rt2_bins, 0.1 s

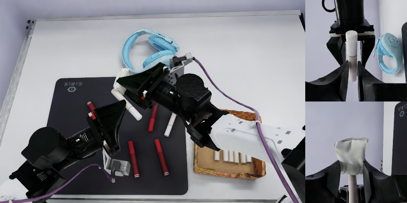R 318 84 218, 59 80 -7, -5 -5 -100, 37. L 252 80 219, 52 -85 -2, -2 1 -100, 14. Camera 10 -17 737, 44 5 -89, 2 -100 -4

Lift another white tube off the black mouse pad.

0 121 121 128 128 128 128 255 128 128 128 128 128 128 255
